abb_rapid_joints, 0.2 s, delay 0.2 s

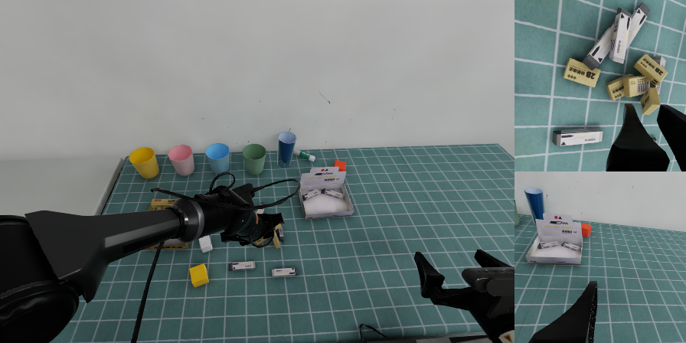R joints -5 1 0 -1 23 -7, 177 -318 177, 93 -10 -35, -5 -99 15, 100. L joints -43 102 -60 2 28 -56, 292 29 72, 28 -29 -91, 14 -93 34, 29. Camera 25 49 603, 66 -3 -75, -3 -100 1
T_ROB_R: MoveAbsJ [-4.7,0.6,0.5,-1.0,22.6,-7.0], vmax, fine, tool0;
T_ROB_R: g_MoveTo 99.8;
T_ROB_L: MoveAbsJ [-42.9,101.5,-59.6,2.4,28.1,-56.1], vmax, fine, tool0;
T_ROB_L: g_MoveTo 28.5;

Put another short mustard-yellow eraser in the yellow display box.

T_ROB_L: MoveAbsJ [-46.0,103.3,-62.0,5.6,28.2,-61.4], vmax, fine, tool0;
T_ROB_L: g_MoveTo 27.6;
